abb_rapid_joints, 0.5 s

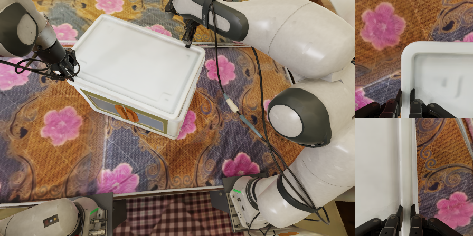R joints 19 24 3 -79 -1 102 -41, 637 -146 346, -1 0 -100, 88 -48 0, 16. L joints 16 -10 -22 -122 -5 112 -65, 499 324 348, 0 -1 -100, 88 -48 0, 16. Camera 67 12 925, 36 -11 -93, -12 -99 7
T_ROB_R: MoveAbsJ [18.5,23.8,2.6,-79.1,-1.4,102.2,-40.6], vmax, fine, tool0;
T_ROB_R: g_MoveTo 15.8;
T_ROB_L: MoveAbsJ [16.1,-10.1,-21.6,-122.2,-4.5,112.4,-65.1], vmax, fine, tool0;
T_ROB_L: g_MoveTo 15.8;

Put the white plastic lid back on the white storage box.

T_ROB_R: MoveAbsJ [17.5,25.0,2.6,-79.7,-1.2,104.3,-43.1], vmax, fine, tool0;
T_ROB_R: g_MoveTo 0.1;
T_ROB_L: MoveAbsJ [15.5,-10.9,-22.6,-125.4,-5.0,115.1,-67.7], vmax, fine, tool0;
T_ROB_L: g_MoveTo 0.1;
